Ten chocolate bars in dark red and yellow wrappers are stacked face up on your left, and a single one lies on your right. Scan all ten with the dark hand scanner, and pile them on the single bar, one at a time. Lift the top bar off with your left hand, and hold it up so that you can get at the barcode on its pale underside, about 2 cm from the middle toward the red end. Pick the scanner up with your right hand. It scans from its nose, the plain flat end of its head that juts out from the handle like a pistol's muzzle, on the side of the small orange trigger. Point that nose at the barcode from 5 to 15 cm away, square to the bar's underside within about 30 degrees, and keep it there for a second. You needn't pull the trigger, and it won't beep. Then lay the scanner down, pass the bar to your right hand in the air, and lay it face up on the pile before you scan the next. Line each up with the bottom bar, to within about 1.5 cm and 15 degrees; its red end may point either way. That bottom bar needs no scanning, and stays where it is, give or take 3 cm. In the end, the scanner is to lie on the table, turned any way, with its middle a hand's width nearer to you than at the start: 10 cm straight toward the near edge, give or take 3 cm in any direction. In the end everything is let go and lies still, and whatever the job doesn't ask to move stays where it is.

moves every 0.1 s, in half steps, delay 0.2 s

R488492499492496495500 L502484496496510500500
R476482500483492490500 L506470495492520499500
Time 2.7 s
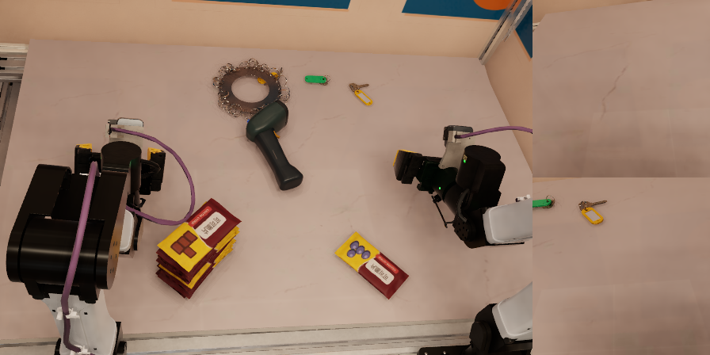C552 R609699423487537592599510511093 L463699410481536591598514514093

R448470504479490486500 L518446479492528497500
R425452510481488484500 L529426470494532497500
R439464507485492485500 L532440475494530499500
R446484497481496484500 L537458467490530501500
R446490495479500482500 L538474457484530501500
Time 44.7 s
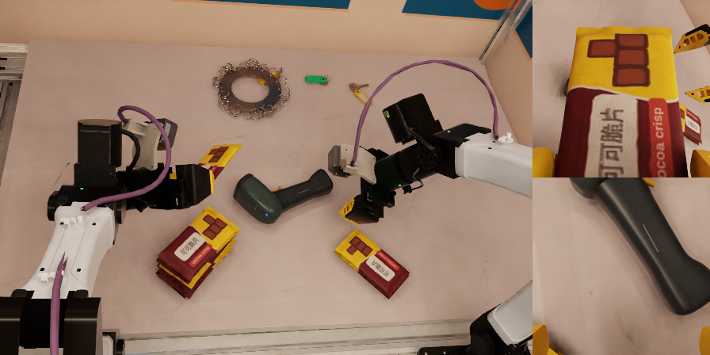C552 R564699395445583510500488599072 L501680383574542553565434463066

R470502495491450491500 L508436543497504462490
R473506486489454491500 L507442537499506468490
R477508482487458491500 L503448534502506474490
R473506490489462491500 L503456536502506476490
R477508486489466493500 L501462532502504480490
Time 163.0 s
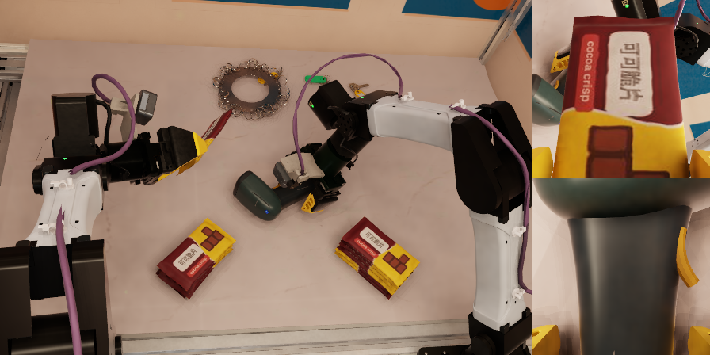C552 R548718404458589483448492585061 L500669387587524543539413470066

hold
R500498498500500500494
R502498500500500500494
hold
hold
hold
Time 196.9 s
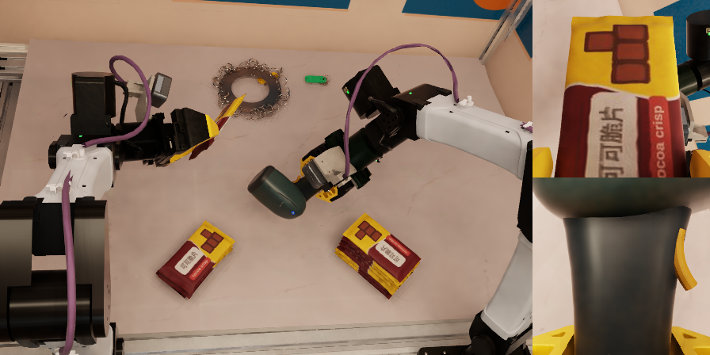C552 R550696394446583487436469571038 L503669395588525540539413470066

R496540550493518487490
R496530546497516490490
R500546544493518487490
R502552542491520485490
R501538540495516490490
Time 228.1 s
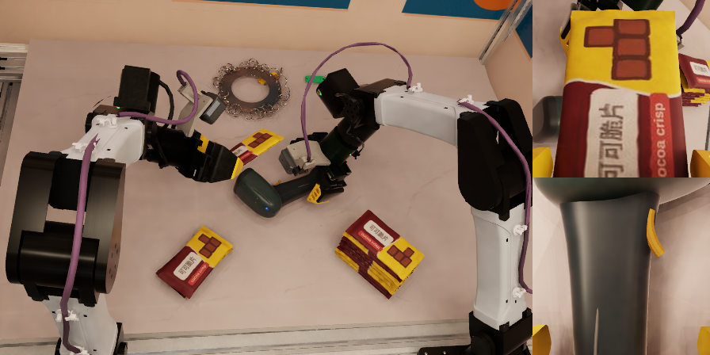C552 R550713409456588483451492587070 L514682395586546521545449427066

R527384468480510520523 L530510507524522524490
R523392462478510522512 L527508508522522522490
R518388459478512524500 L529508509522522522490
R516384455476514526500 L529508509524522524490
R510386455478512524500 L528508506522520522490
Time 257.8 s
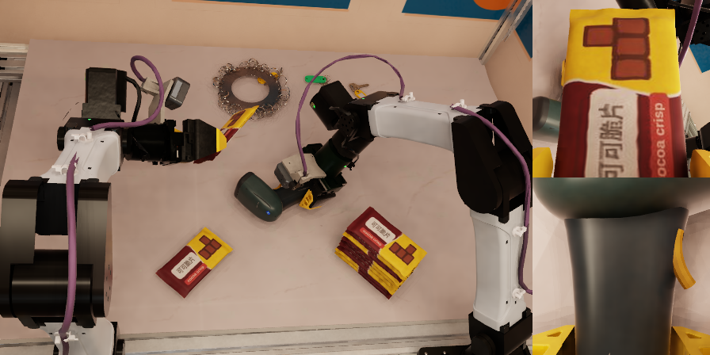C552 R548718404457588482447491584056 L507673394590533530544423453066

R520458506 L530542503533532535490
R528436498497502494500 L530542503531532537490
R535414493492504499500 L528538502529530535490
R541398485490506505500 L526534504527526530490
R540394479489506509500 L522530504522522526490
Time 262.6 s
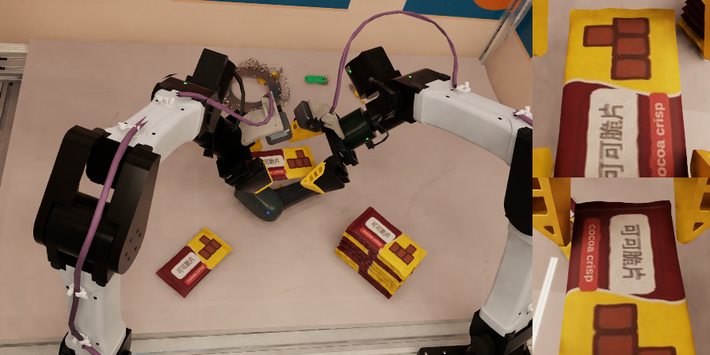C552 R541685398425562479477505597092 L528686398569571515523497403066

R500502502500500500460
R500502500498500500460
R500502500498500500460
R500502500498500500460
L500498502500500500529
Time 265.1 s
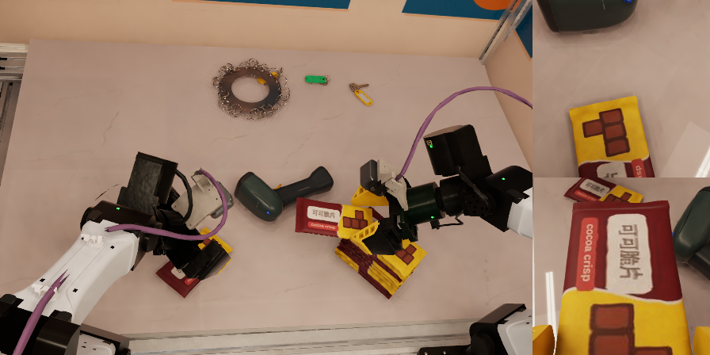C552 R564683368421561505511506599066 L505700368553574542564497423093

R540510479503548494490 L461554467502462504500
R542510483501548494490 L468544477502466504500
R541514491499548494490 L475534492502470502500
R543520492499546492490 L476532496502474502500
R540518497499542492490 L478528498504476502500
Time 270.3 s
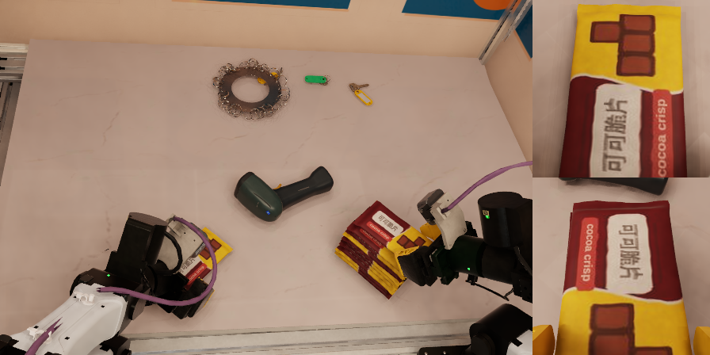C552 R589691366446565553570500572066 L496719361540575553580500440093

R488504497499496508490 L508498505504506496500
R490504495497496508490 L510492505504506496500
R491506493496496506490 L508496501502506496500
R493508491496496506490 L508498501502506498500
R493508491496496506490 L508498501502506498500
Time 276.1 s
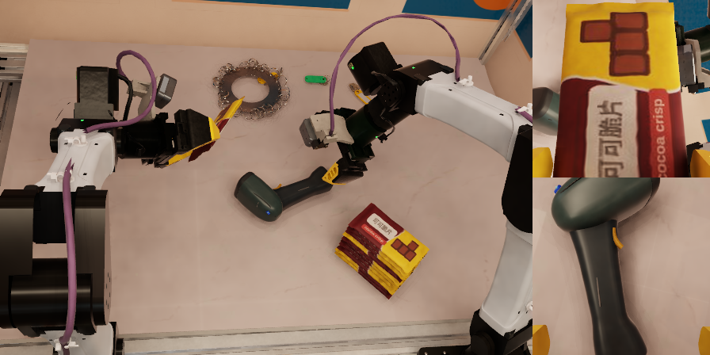C552 R553693407449586494463485592071 L504671395587532536543414473066

R499534484489482487500 L500490498503506494490
R499536486491482487500 L502496498
R499536486491484487500
R499534486491484487500
R501528484491488487500
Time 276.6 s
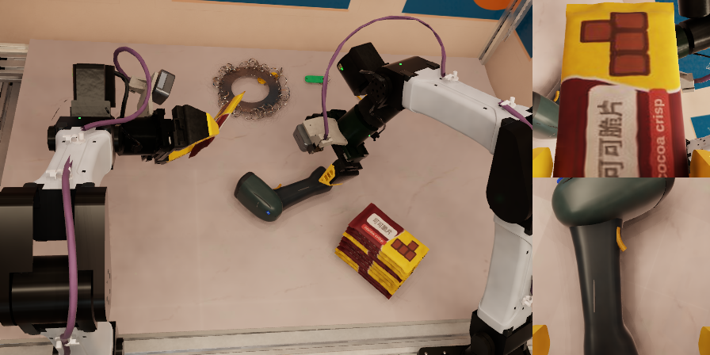C552 R551696408452587489455486588071 L504669395590528535539413470066

R503522484491490489500
R506520480489492489500
R504520482489494489500
R504520482489494489500
R504520482489496489500
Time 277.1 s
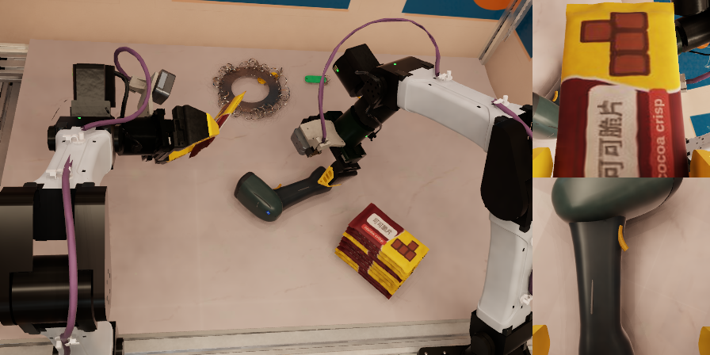C552 R551698408453588488451486586071 L504669395590528534538413469066

R506518482489496491500
R507512485493498493500
R505504492
R502500496
hold
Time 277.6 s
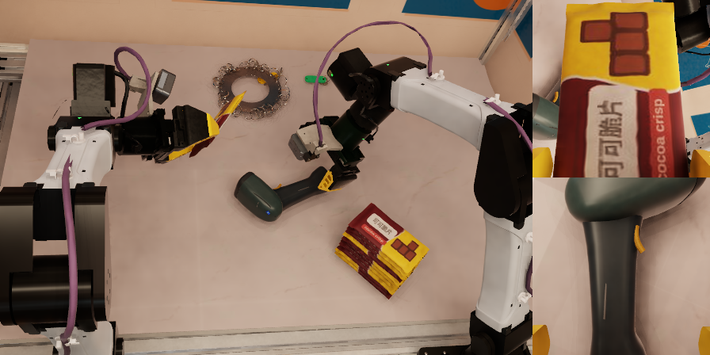C552 R551700406458589483449492586071 L504669395590528534539413469066

hold
hold
hold
R494518499
R490538495500498500500
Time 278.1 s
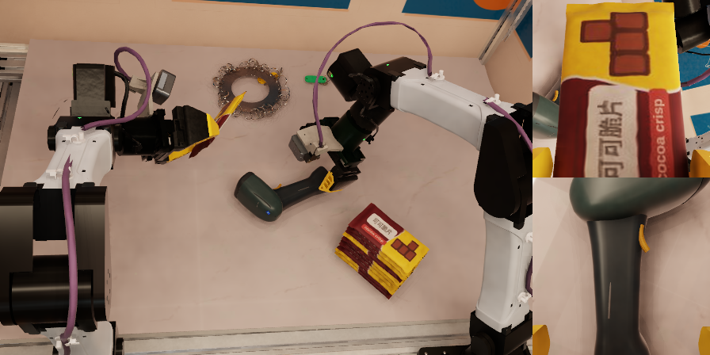C552 R552700406458589483449492586071 L504669395590528534539413469066

R486558495
R484578495
R484584499
R484580503504500502500
R483562509506502504500
R485548511506502504500
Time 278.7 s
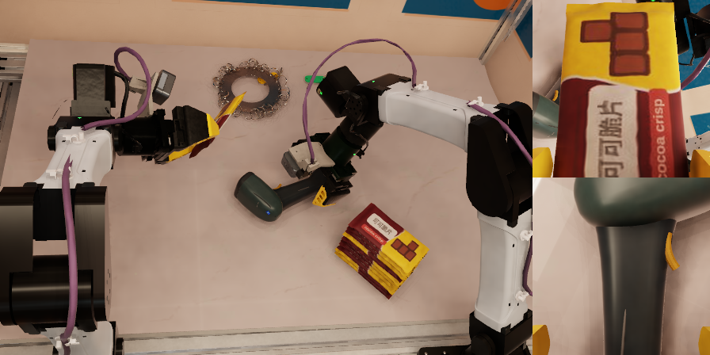C552 R550710403460589480446495584071 L504669395590528534538413470066

R489532511504504504500
R493522509
R498518504502504502494
R498516502500504502494
R500516500
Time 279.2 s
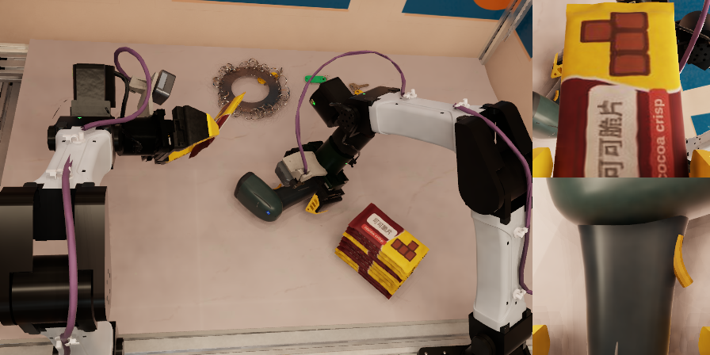C552 R548716404459589482446492584070 L504669395590528534539413470066

R500514500
R500512500
R500508500
R498504502500502500494
R500502500500500500494
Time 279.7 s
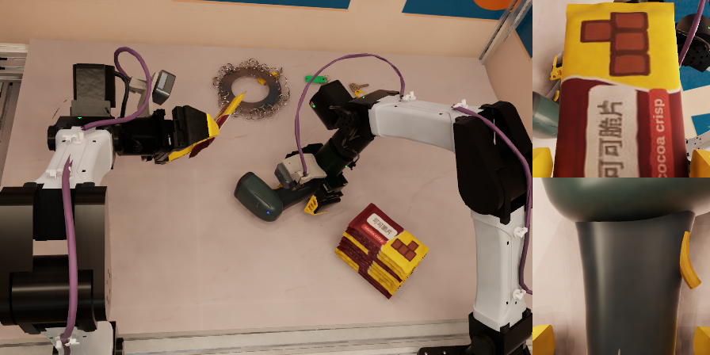C552 R548717403459589482447492584066 L504669395590528534539413470066

R500500500
hold
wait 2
R500500500500500500494
R500500500500500500494
hold
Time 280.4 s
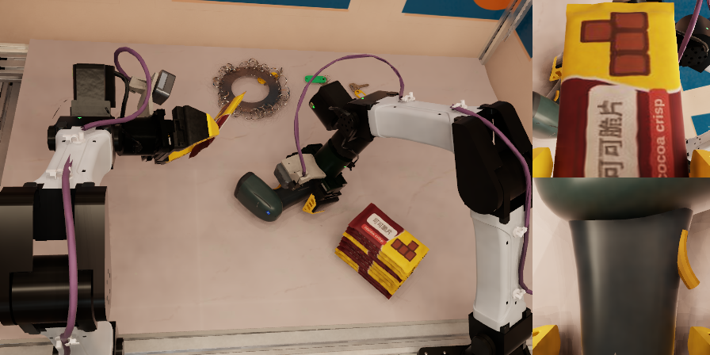C552 R548718404458589482447492585059 L504669395590528534539413470066

hold
hold
hold
R500498500500500500460
R500500500500500500460
R500500498500500500462
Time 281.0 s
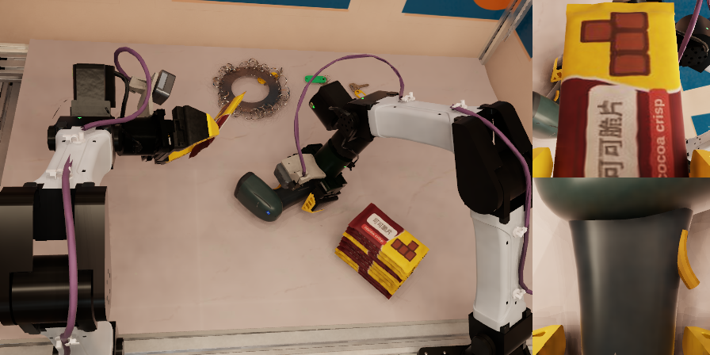C552 R548718404458589483447492585047 L504669395590528534539413470066

R500500498500500500462
R500500498500500500462
R500484496
R502468496
R503440488505494506490
R504412480511488511490
R507386470518482520490
R503362468528476526490
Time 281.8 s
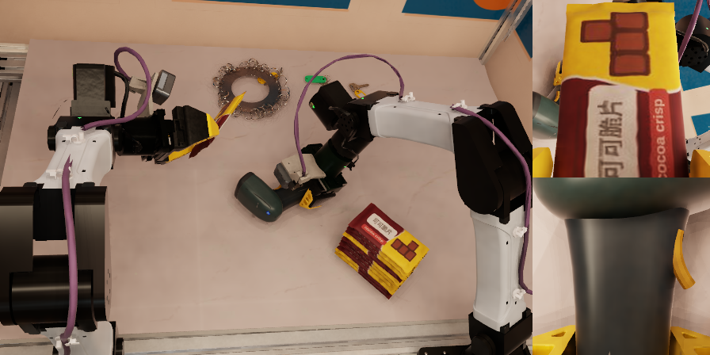C552 R548717403458589482447492584038 L504669395590528534539413470066

R499352466533474533490
R495356463533470537490
R493376461527472534490
R489392465525472534490
R488420475518480528490
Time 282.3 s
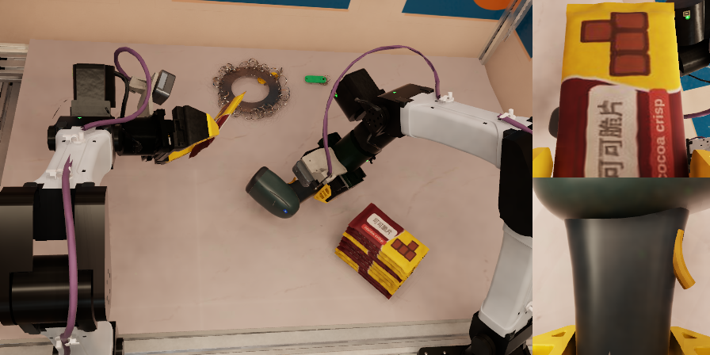C552 R551701398452587489439476576038 L504669395590528534539413470066

R487436483512484523490
R487446491508490519490
R487450493507492517490
R489450493507494517490
R489450493507494517490
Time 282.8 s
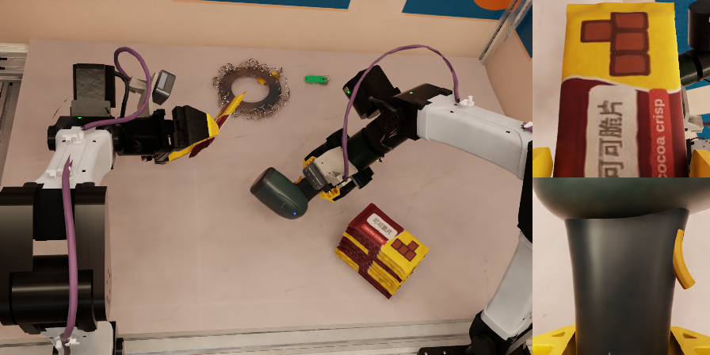C552 R551695395448585490435468569038 L504669395590528534539413470066

R488452495507494517490
R492464495505496512490
R496482500501498506490
R498496502
hold
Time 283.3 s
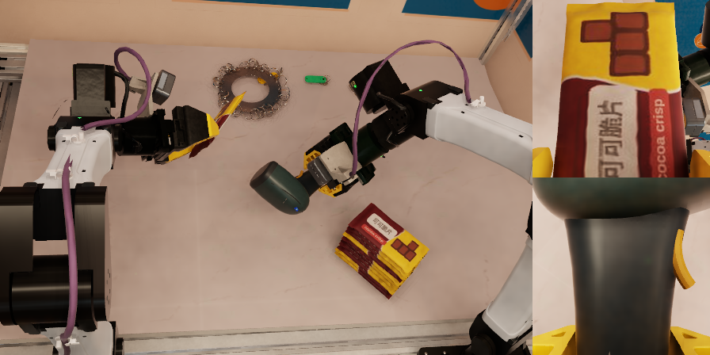C552 R550689394442581491436462566038 L504669395590528534539413470066

R500502504
R500502504
R500502504
R500502504
R500502504
R498502504
R498502504
R500504502
R502504502
R502506500
R500506500
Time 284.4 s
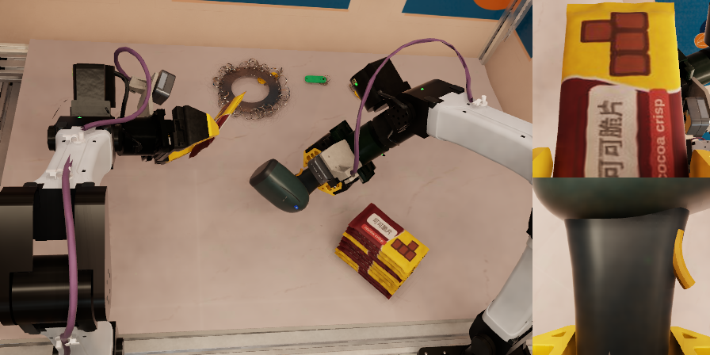C552 R549688394441580491436460566038 L504669395590528534539413470066

R500506500
R502506502
R502506502
R502506500
hold
hold
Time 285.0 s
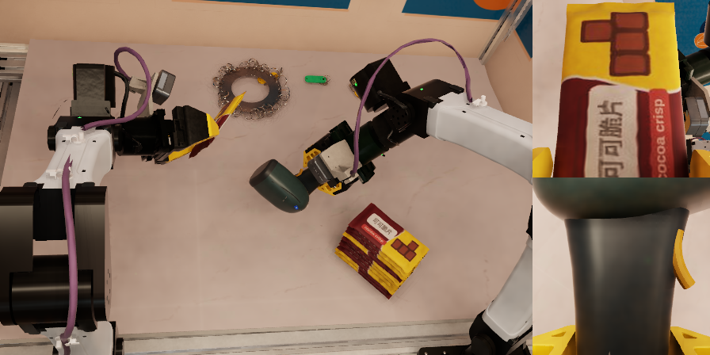C552 R549688394441581491436461566038 L504669395590528534539413470066

hold
hold
hold
hold
R501516508495506494490
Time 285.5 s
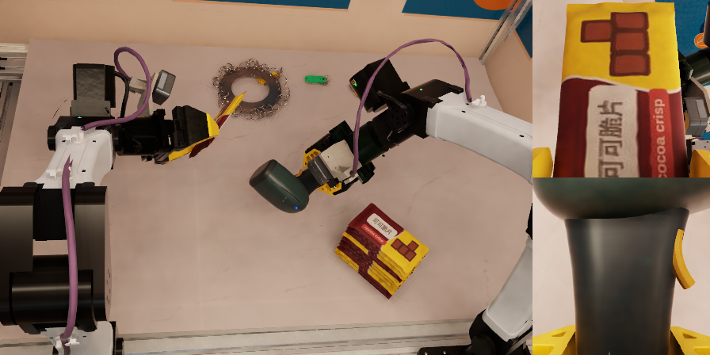C552 R549689394442581491436461566038 L504669395590528534539413470066

R501530516489512489490
R499554530485516485490
R499568538483520483490
R501550530489516487490
R503552534491518487490
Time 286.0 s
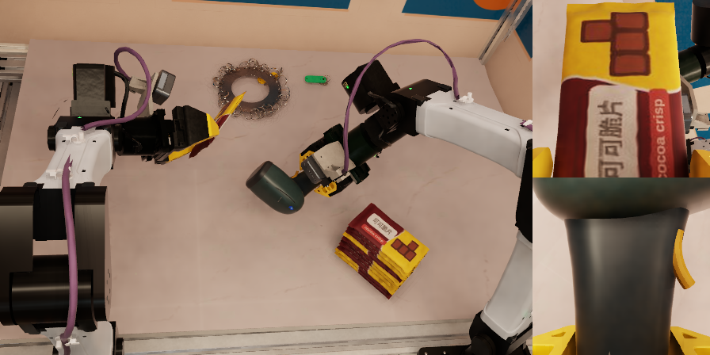C552 R549694396445583488436468570038 L504669395590528534539413470066

R501552540491518487490
R501540538495516492490
R503554536491518489490
R503560536491520487490
R499546534495516492490
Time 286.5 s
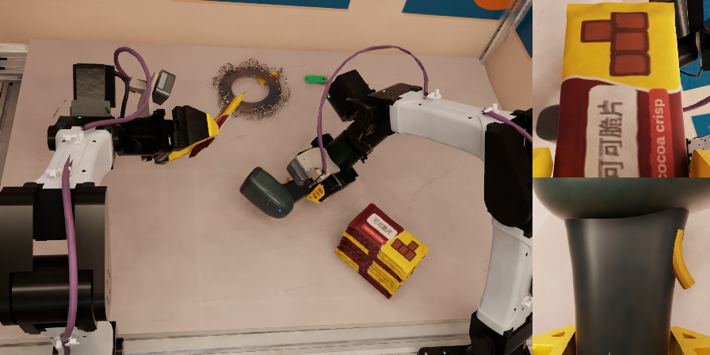C552 R549706400452586484439481577038 L504669395590528534539413470066

R499544530493516489490
R502538526493518487490
R500530526497516492490
R505528516497512492490
R505518510498508496490 L506510499508506505490
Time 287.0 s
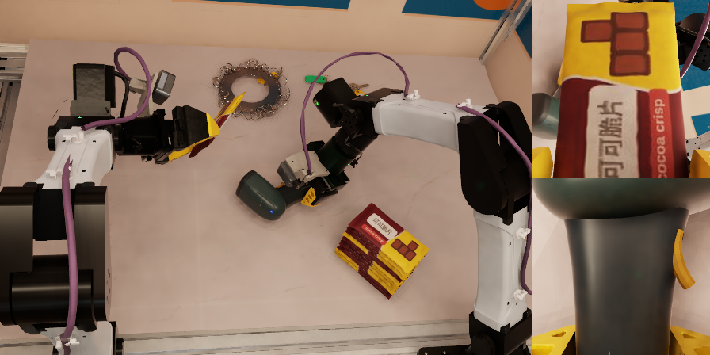C552 R548716404456588482445490583038 L504669395590528534539413470066

R503510510502506498490 L514518499513510511490
R503510510 L520528498522520520490
R505512510 L526532496530528527490
R505512508500504496533 L533536495535534531490
R505512508500504496533 L533540489537536533490
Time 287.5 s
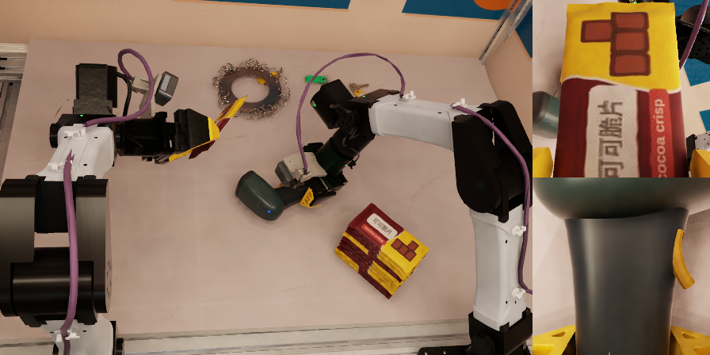C552 R548718404457588481447492584038 L504671396590530532541416464066

R507500507500502496528 L533542487537536533490
R509486507 L531542487537536533490
R517458508 L533538487537536535490
R528434502 L535538487535536535490
R539414493494504499500 L533534487533534533490
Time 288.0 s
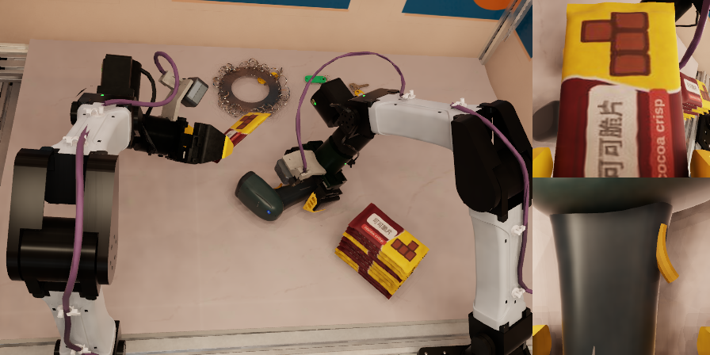C552 R548717406456588483448491585070 L510677397589541522545435439066

R543398486492508505500 L529532488529532531490
R538390479491508511500 L523528490524528526490
R530378475488510519523 L525526490524526526490
R523374470484512527523 L527524490524528524490
R519384466480512526512 L527522488522526524490
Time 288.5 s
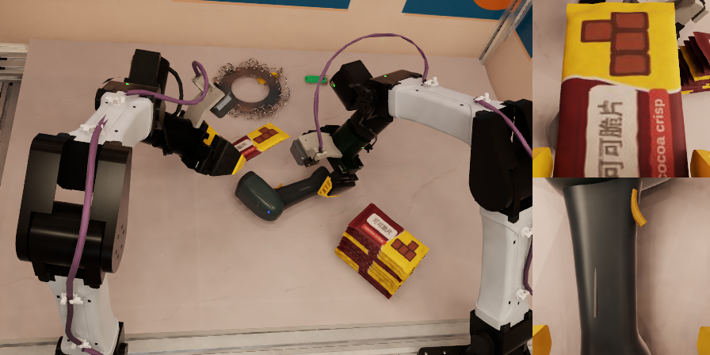C552 R554707409455588484454493589075 L515681398584552516542457420066

R515380461478516528500 L527522492522526524490
R510376459477516530500 L527522490522526526490
R508380455477516530500 L527520492520526524490
R482382448477518534500 L529520492522528526490
R459390442475522536500 L531520493524528528490
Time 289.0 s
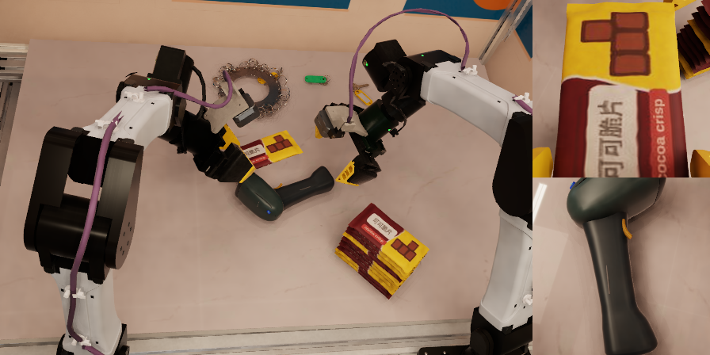C552 R558691408442579482465495594092 L520684398578561513534476409066

R457410444477516530500 L523518490518524524490
R446448449479514528500 L527516490516522523490
R437480458481512529500 L527516494514520521490
R449492467486510523500 L523514494511516517490
R454490478494506518500 L513514489505512512490
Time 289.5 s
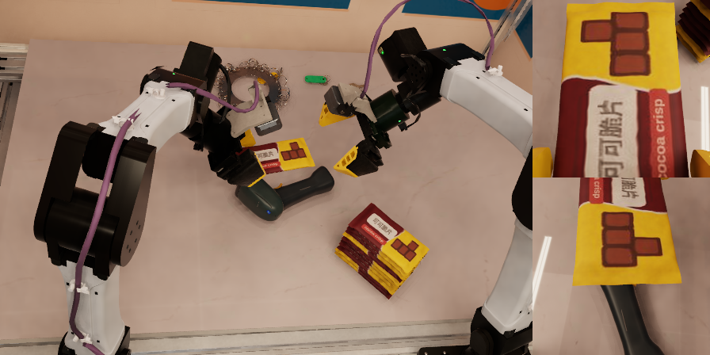C552 R553679403429568482479503598092 L526685399572569512523493403066

R459482488503502516500 L503512488501506508490
R469480487505498514500 L501510490499506506490
R471486481505496512500 L503510488499506506490
R474490480503496510500 L503508488498506504490
R474496478503496510500 L503508490498504504490
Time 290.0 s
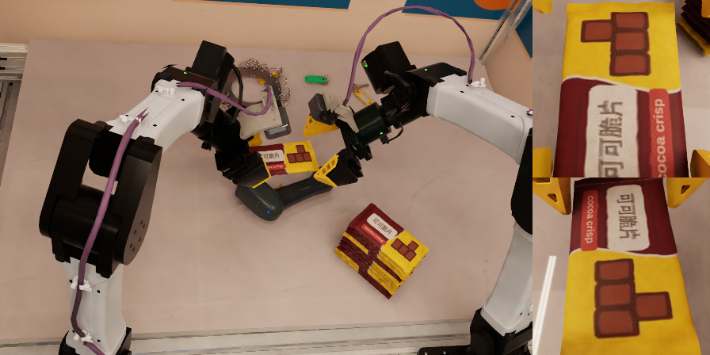C552 R547683401425564483484507598092 L528685400569571512520498402066

R478492480503496508500 L503506492
R479492482503496508500 L502502496
R479492484503496508500
R479496482501496506500
R480500480501494506500
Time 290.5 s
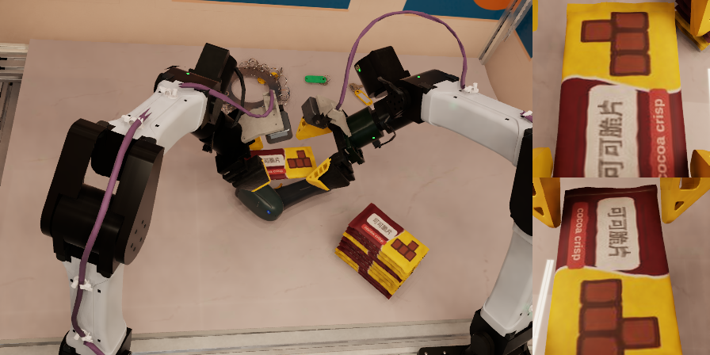C552 R544685401424563484484506599092 L528686398568573510518497402066

R483498483501494506500
R487500483502496504500
R491500483
R491500483
R491498483
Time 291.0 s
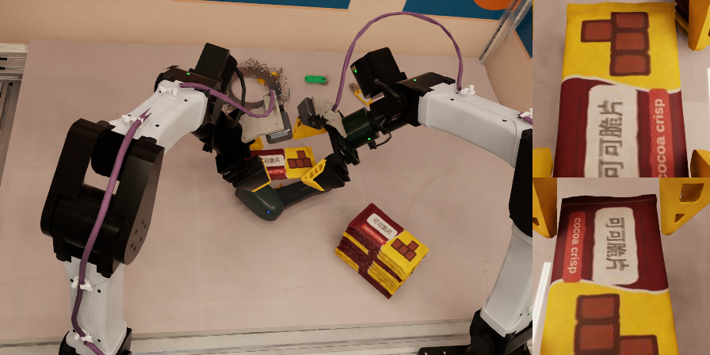C552 R542685400423562484484505599092 L528686398568573510517497402066

R493498483
R493496483
R497490490
R498486496
R500484498
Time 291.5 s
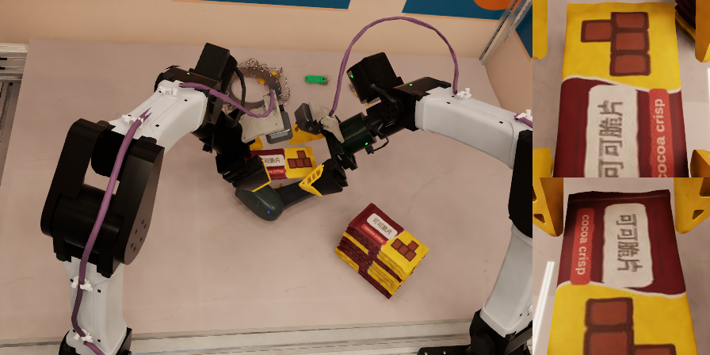C552 R541687399423562483482506598092 L528686398568573510517497402066

R500484498
R500486498
R500490498
hold
hold
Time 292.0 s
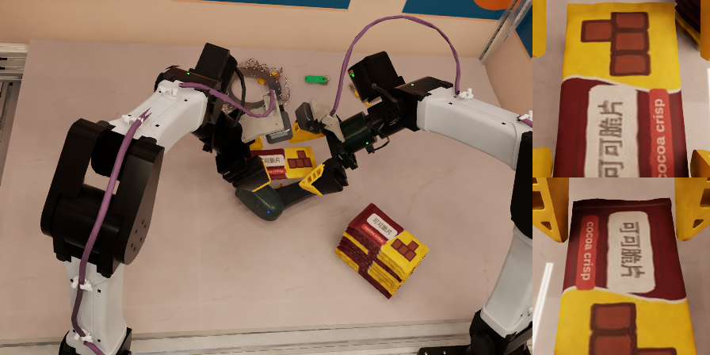C552 R541685398423561483482505598092 L528686398568573510517497402066

hold
hold
R500502500500500500460
R500502500500500500460
R500502500500500500460
R500502500498500500460
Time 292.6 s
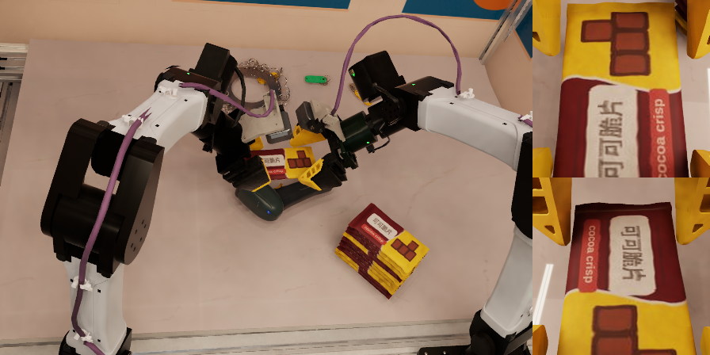C552 R541685398422561483482504598070 L528686398568573510517497402066

R500502500498500500460
R500502500498500500460
L498500502500500500529
L496500502500500500529
R506502499 L484492499500500500525
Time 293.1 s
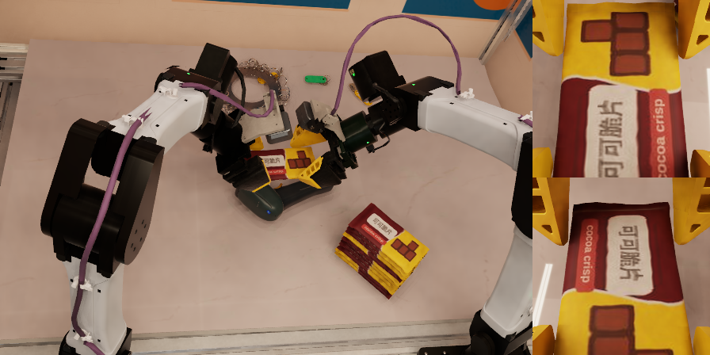C552 R541685398422561483482504598066 L528686398568573510517497402067

R512500499 L472488494
R531500485 L457480488500490500500
R549498468 L441472487500480500500
R564492451500508500490 L433464480500470500500
R565482441504518500490 L428464478500462500500
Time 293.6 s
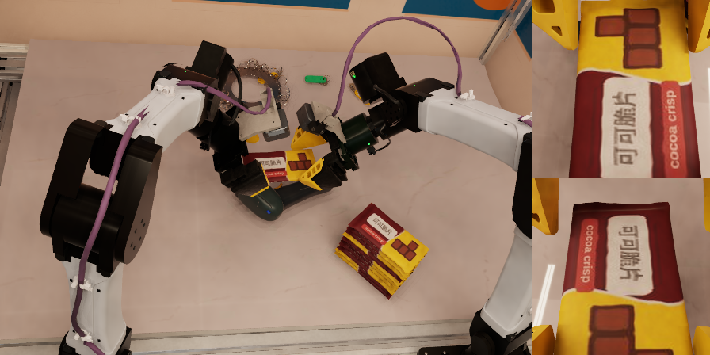C552 R543685397422560482482505598066 L526686399568573511519497402093

R546482452504516500490 L443476481498468500500
R537480463506524501490 L445486485498466500500
R539486471506534501490 L443490489498462500500
R536500477504532496490 L449494490498466502500
R538494477506536497490 L444484493502464500500
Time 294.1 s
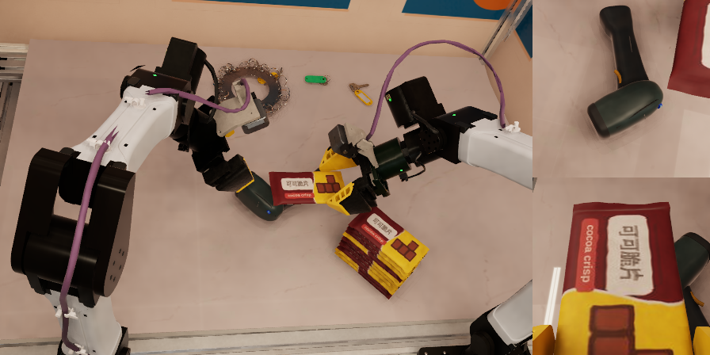C552 R553683384420559488490507599066 L516680396565573523536497407093

R538490479508542497490 L442484495504460500500
R534500483506536495490 L447492491502466500500
R534494477506538495490 L446490493502468500500
R534494475506542495490 L446490495502470500500
R532504481504538494490 L452496494502474502500
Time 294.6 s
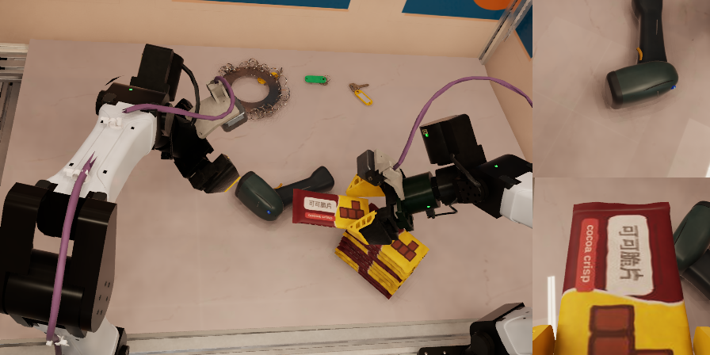C552 R561681373419559502508507599066 L507678394559573534554497416093

R536500477504542494490 L466498493502482502500
R540502477503546492490 L481500492502488500500
R540508479501542492490 L484504495502492500500
R542508483501542492490 L484504495502492500500
R541516491499542490490 L484500495504494500500
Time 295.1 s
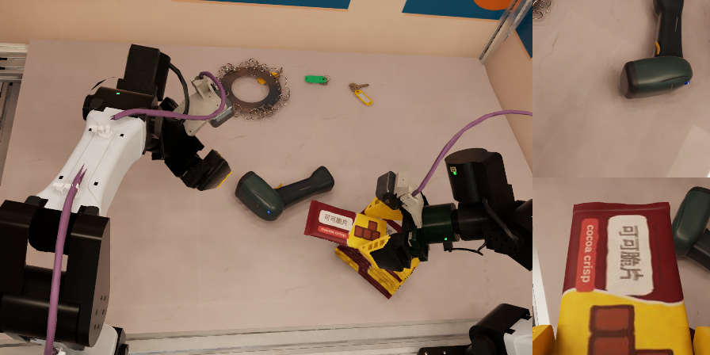C552 R567679362420558517524505597066 L503677394555574539561496421093

R539522489497540488490 L488498497504494500500
R537516495499538490490 L494496499
R533512509501536490490
R529514515503534490490
R527516516505534490490
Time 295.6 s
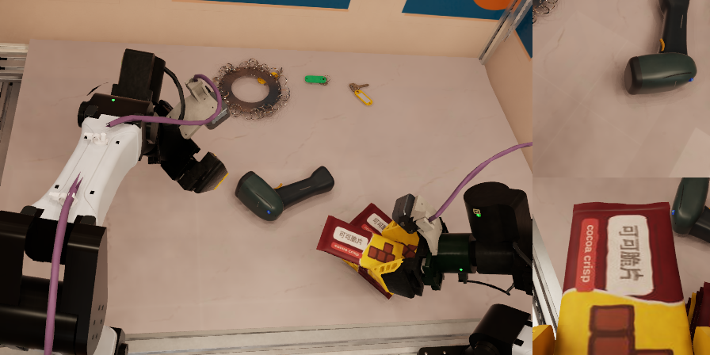C552 R571679353423558526535506593066 L501677394554573542564497423093

R525514516505532492490
R525510518506532495490
R524506520508532497490
R522504522508530497490
R518502526508526497490
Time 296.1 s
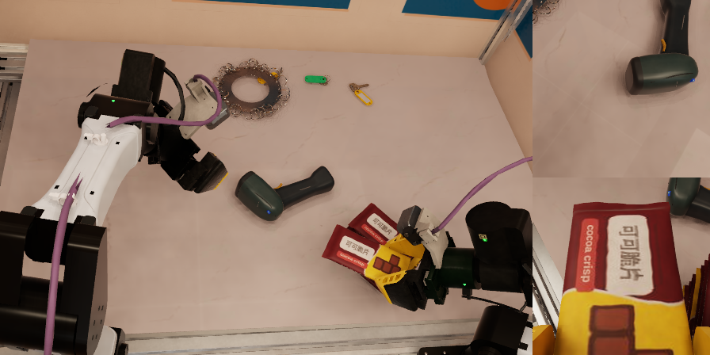C552 R573682350426560531543507590066 L501677394554573542564498423093

R515498531508524497490
R513496531510522497490
R510496529510518497490
R510494527510516497490
R508494525508514499490
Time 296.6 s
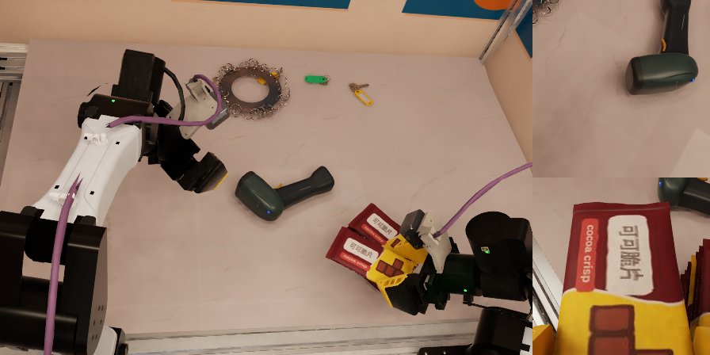C552 R575683350429561535548507587066 L501677394554573542564498423093

R504494520508510499490
R503494514506508501490
R499494510504504500490
R497496506
R496496502
